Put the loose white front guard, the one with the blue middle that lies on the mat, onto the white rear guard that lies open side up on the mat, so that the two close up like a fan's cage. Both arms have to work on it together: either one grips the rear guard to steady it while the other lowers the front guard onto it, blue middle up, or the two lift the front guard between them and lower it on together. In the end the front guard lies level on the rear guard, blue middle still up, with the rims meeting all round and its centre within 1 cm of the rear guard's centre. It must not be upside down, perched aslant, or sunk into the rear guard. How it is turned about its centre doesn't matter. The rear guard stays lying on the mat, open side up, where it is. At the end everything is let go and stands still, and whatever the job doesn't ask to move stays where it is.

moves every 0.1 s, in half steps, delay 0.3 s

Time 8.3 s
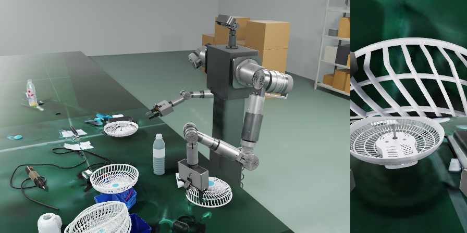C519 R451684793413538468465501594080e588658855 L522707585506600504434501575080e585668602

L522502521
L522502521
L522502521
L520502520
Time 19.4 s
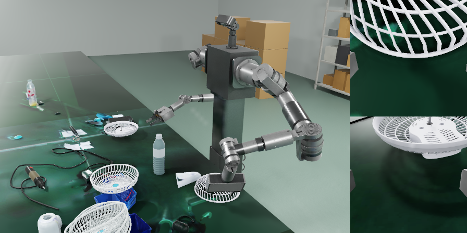C519 R454692773420542457459514590080e584664847 L552699581495584554600501508080e630612551

R606482220483452487500e423540398
R632464221488446493500e415532393
R655454238492442499500e410522393
R672454268498440506500e408510392
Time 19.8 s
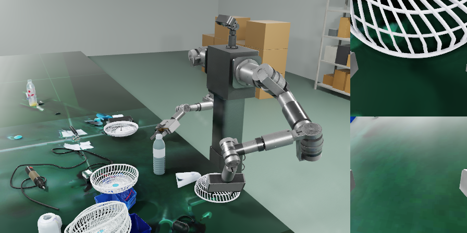C519 R470698721441543432440533573080e571673829 L552699581495584554600501508080e630612551

R676462301504440512500e407500394
R672476341510442519500e408490399
R661494379514448525500e415482408
R636512413515454527500e422476417
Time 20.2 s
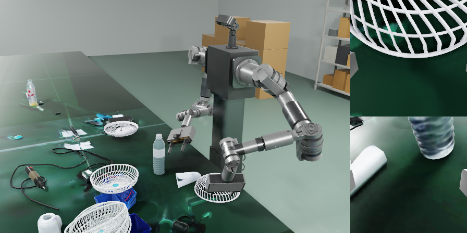C519 R504692669476542413416536540080e553677807 L552699581495584554600501508080e630612551

R608526440517460530500e432472425
R578532463517468530500e442472438
R553532478514476525500e455474451
R531526486510482519500e467480464
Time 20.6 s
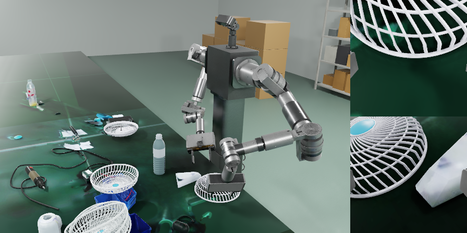C519 R536693646502551414402518509080e537674789 L552699581495584554600501508080e630612551

R514514492506490513500e480488480
R503504497502498505500e493494491
hold
hold
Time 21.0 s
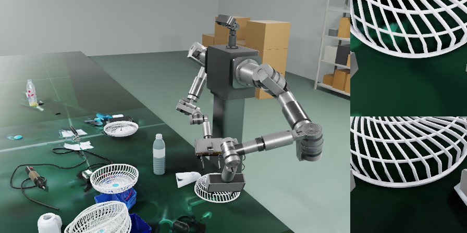C519 R547700641507559420400502493080e528670780 L552699581495584554600501508080e630612551

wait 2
R502510494 L501510503500500500495
R504522489 L504522506500500500495
R504526489e541504499 L508524507500500500494
R504526489e549506499 L508524507500500500494
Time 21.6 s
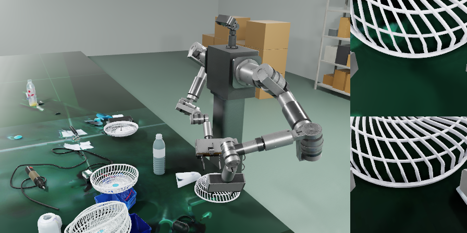C519 R547700641506560420400501493080e528669779 L552700581495584554600501508079e630612551

R511526489 L508524507500500500494
R507516494 L505516504500500500494
R503512493 L503512508501500498494
R502514488e533498493 L499514513500500500494
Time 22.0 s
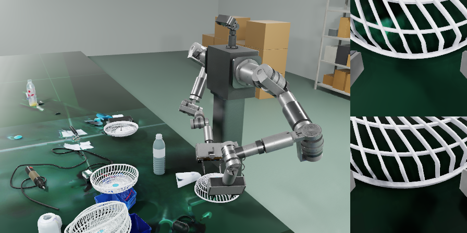C519 R548706638506560420400500493080e534670778 L553704582495584554600501508070e630613551

R502510488e539498493 L499510515500500500494
R506502489 L501502515501500498494
R502498494500500500495 L499500508500500500494
R500500500500498500495 L499500502500500500494
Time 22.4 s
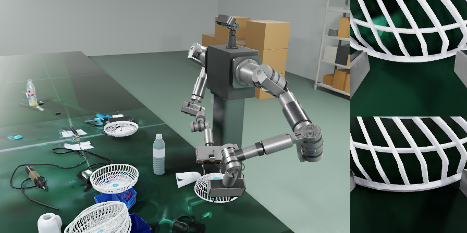C519 R548709636506560420400500492080e537669776 L553707584495584554600501508061e630614551

R500500500500500500494 L502500501500500500494
R500500500500500500494 L500500500500500500494
R502500501500500500494 L500500500500502500494
R498502499500500500494 L500500500500502500494
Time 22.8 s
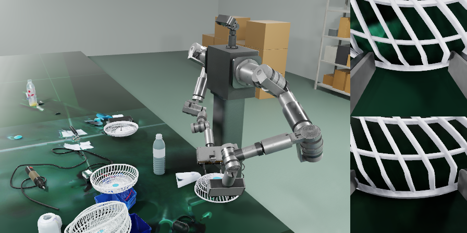C519 R549709635506560421400500492075e539669776 L553707585495584554600501509053e630614552

R501500498498500499494 L500500500500500500494
R499500502500500500494 L500500500500500500494
R502500501500500500495 L500500500500500500494
L500500500500500500494
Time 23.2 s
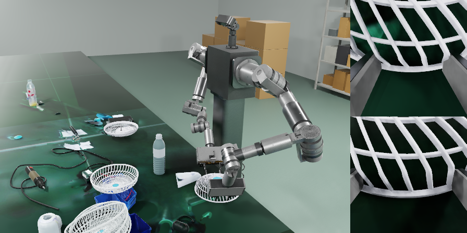C519 R549709635507560420400501492066e539669775 L553708585495584554600500508044e630614552

L500500500500500500494
L500500500500500500494
L500500500500500500494
L499500502500500500494
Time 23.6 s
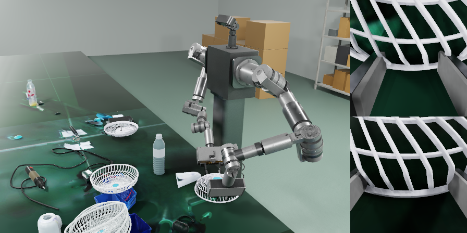C519 R549709635506560420400500492062e539669776 L553708585495584554600500509037e630614552

L499500502500500500494
L500500500500500500495
hold
hold
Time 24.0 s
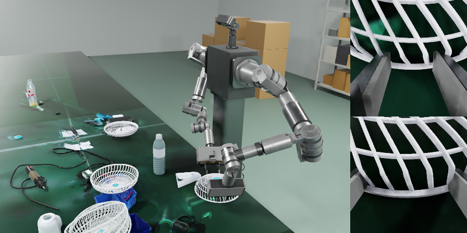C519 R549709635506560420400500492062e539669776 L553708585495584554600501508029e630614552

hold
L500498504
R498498499 L499498508
R499496497 L499496508
R501494498e519498496 L499494508
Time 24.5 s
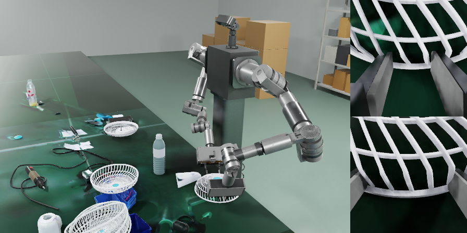C519 R549709635506560420400500492062e539669776 L553708585495584553600501508027e630614552

R501490498e520498497 L499490508
R503488499 L499488508
R503480499 L500482506
R501470498 L500474504
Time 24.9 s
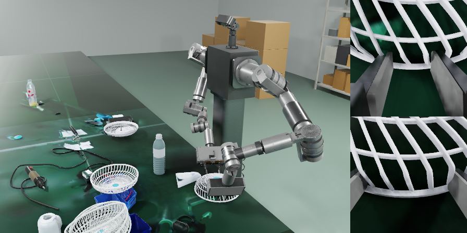C519 R548709635506561421400500492062e540669776 L553707585495585553600501509027e630614551

R500476496 L499482502
R499476497 L499482504
R499472502 L496474509
R499468504 L496472509
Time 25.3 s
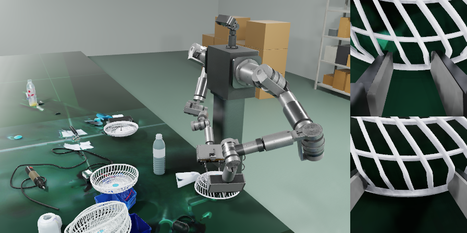C519 R548706636506561421400500492062e542669775 L553703586495585553600501509027e631612551

R497468503 L496472509
R497472501 L497476507
R500484500 L499488504
R501492498 L499496504
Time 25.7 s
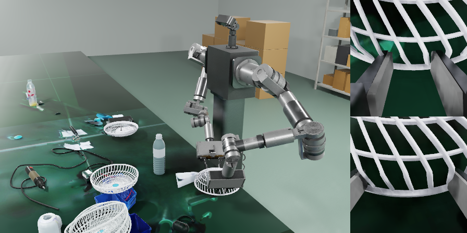C519 R548701637506561421400500492062e542669775 L553698587495585553600501509027e632611551

R501496498 L500498504
R501496498 L500500504
R501496498
R501496498 L499500504
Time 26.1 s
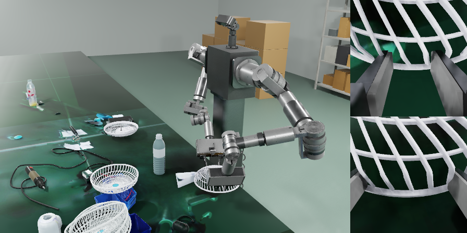C519 R548699637506561421400500492062e541669776 L552696587495585553600501509027e632610551

R501496498
R501496498 L500498504
R501496498 L500498504
R501496498 L499500504
R501496498 L500500504
R501496498 L500500504
R501496498 L499500504
R495494507 L496498516
R491492518502498501500 L494496528504500501500
R487492523 L492494531
R488490521500498500500 L492494531504498500500
R487492523 L492494531
R487492523502498501500e473506513 L492496531
R488492521e470504512 L492496533504498501500
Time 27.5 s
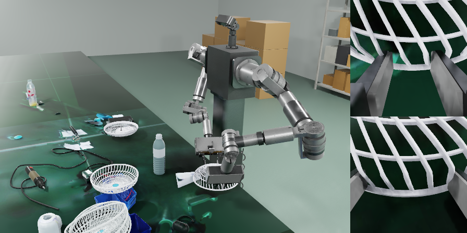C519 R546698641507562422400500491062e539670778 L551695591494584554600501510027e632610551

R489494511 L493496523
R492496514500498500500 L496498522
R490492520 L493496529
R485492522502498501500 L492496533504500500500
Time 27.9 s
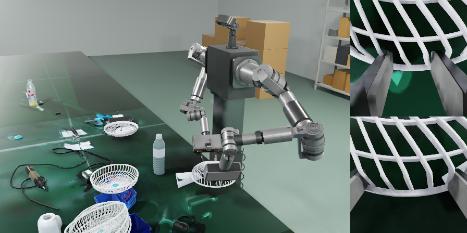C519 R544697646508564423401500490062e535671781 L550694596493583555599501511027e631611551

R487494523 L490496532
R486492520 L491496531504498501500
R487492523502498501500 L490494532
R487494523e473502513 L492496533504498500500
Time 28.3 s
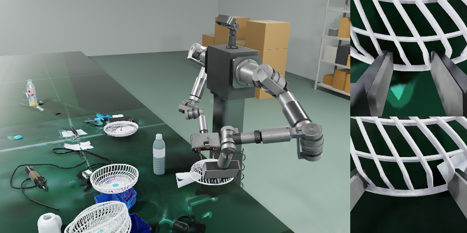C519 R542696651509565424401501489062e533672784 L548694601493582556599501512027e630612551

R486492520e473502515 L490496532
R485494522501498503500 L490496532
R485494522 L490496532504498500500
R485494522502498501500 L490496532
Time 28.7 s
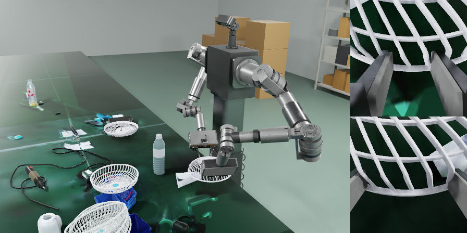C519 R539695656510566425401501488062e529673788 L546693606491581558599501513027e629614551

R487494523 L492496533504498500500
R485492522500498500500 L490496532
R485494522 L490498532504500501500
R483494521501498503500 L490496532504500501500
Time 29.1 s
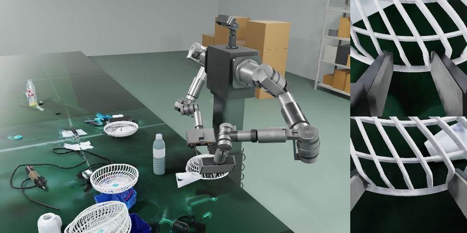C519 R536695662511568427401501486062e525673791 L544692612490580559599501515027e627616551

R485494522 L490496532504498500500
R485494522502498501500 L490496532
R485496522e473498513 L490498532504498500500
R483494521 L488496532
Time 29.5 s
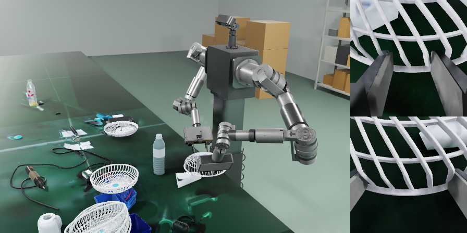C519 R533694666511568428401501485062e522674794 L542692617489579560599501516027e625617552

R483494521502498501500 L490496532
R485494522 L490496532504498501500
R484494520501498503500 L489498530
R485496522 L491498531504500500500
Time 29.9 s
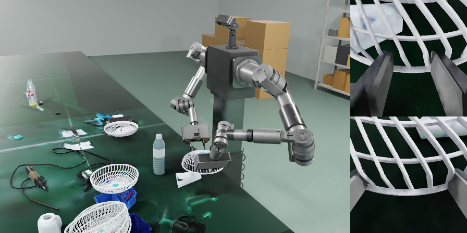C519 R530694672513570430401501483061e518674798 L539691623489578562598500518027e623620552

R483494521502498501500 L488496532
R483496521 L488498532504498501500e490524509
R483496521502498501500 L488496532e492524510
R485496522504498501500 L490498532504498500500
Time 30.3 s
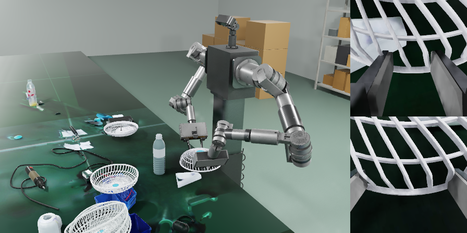C519 R527693677513571431402501482061e515674801 L537691627488577563598501518027e621622553

R484494520 L489498530
R485494518502498501500 L489498530504498500500
R484498520 L488496532
R482496519502498501500 L489498530
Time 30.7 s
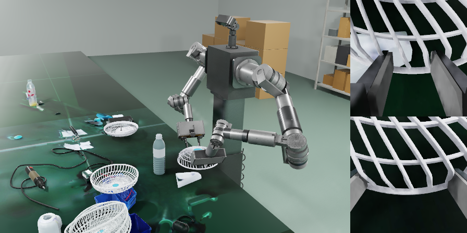C519 R524693682513573433402501481061e512673803 L534691632486576564598501520027e618625555

R481496521504498501500 L486498531504498501500
R481496521504498501500 L486498531
R484496520 L489498530503498499500
R482496519502498501500 L488496532
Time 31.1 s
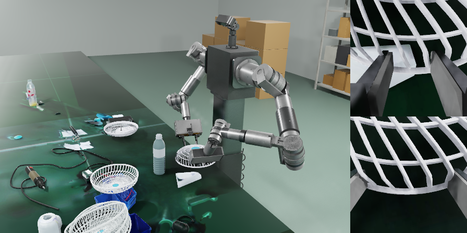C519 R521693687514575435402501479061e509672806 L532691637485575565598501521027e615628556

R482496519502496501500 L490496532502496501500e492524514
R480494518501496503500 L491496531504496501500e497526514
R480496518504496501500 L492498533504496500500
R480496518504494501500 L490496532502494501500
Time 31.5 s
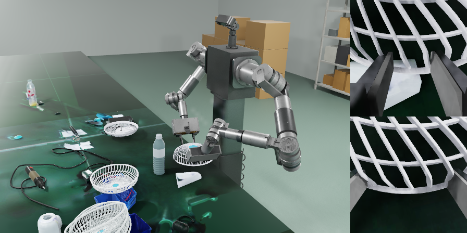C519 R517692691515577438403501478061e506671809 L529691642484574565597501523027e613631557

R478494517501494503500 L491496531502496501500
R480494518502496501500 L492496531503496499500
R480496518502496501500 L490496532504494501500
R486496510 L493498523
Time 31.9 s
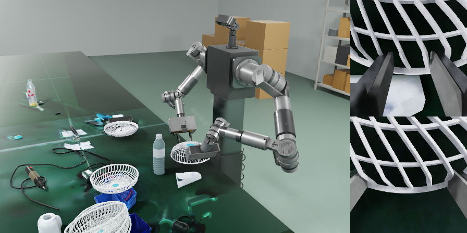C519 R513692696517579441404501473061e501670811 L527691648481573565596501528026e612634560

R488496510502496501500 L495496524503498499500
R484494515502494501500 L490494526503496499500e491526518
R479492516502496501500 L489494530502496501500e493530523
R480494518502496501500 L489494534504494501500
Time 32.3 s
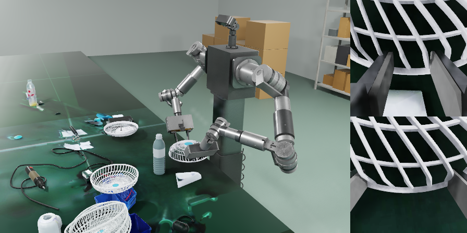C519 R510692700518580442404501471061e498668813 L525690652478573565595501531026e610637561

R481494516502494501500 L490494532504494501500
R481494516504494501500 L491496531
R479492516503496503500 L489494530503496499500
R486494510 L491494524
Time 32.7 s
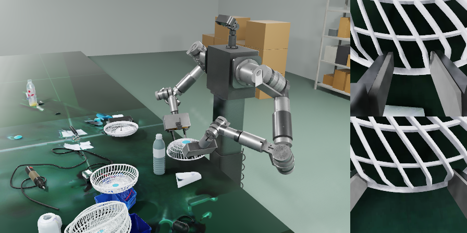C519 R506691704520581445406501467061e495667815 L523690656475572565594501534026e609641564

R488494510500496500500 L493494525502496501500e495524519
R484494515502494501500 L489494528e495528524
R479494516 L489494534504496501500
R479494516502496501500 L486494531504494501500
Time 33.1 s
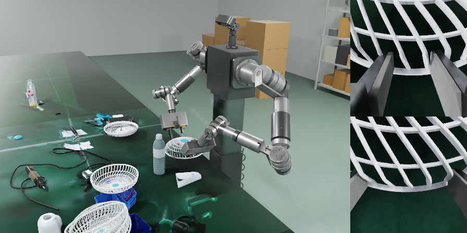C519 R502690707521583448407501464061e492665817 L521689660473572564593501537026e607644567

R479494516502494501500 L489494530504494500500
R479494516502494501500 L488492532
R481494516504496501500 L488494532502496501500
R488496508 L491494522e496524526
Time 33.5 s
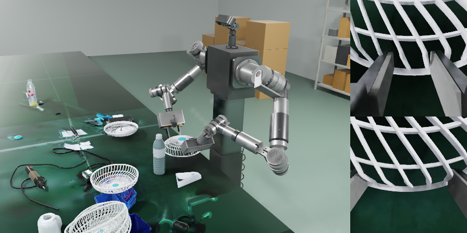C519 R498689711522584450408501460061e489663819 L518689665470571564591501541026e605648571

R486494508500496500500 L491494522502496501500e498526527
R482494513502494501500 L487494529504494501500
R479494516 L488492532504496501500
R480494514502496501500 L487492529504496500500
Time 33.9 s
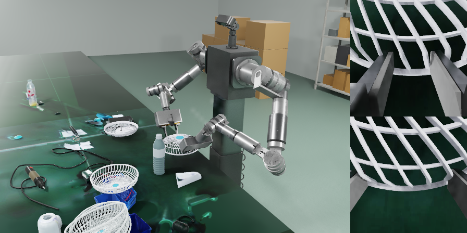C519 R494689715523585453410501457061e486661820 L516688669468571563590501544026e603652575

R479494516504494501500 L486492531504494500500
R480494514 L486494531e491526535
R482494513502496501500 L489494530502496501500e492526538
R488496510 L491494524
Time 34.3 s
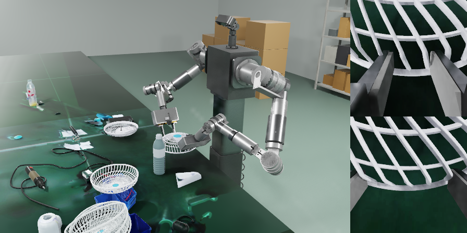C519 R489688719524587456412501453061e483658822 L513687675465570563588501548026e602656580

R489494507499496502500 L491494522504498501500
R488496508 L490494522502496501500
R488496508502498501500 L491496522
R491496507 L492496521502498501500
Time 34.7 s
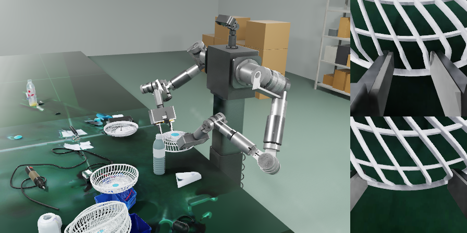C519 R486688722524588458413501451061e481657823 L511687678463569562587501550026e600659585

R490494503500498500500 L491496518502498501500e498516527
R492496503 L492496516503498499500e500518528
R494496504502498501500 L493494519504496500500
R494496504 L494494515
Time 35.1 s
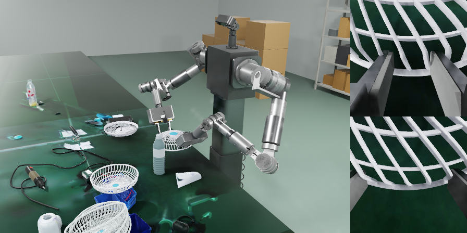C519 R483687724524588460414500449061e479655824 L509687681462569561585501552026e599661588

R496496500 L495496513
R496496500 L495496513
R496496500500500500500 L495496513502498501500
R497496501 L496496511e501512520
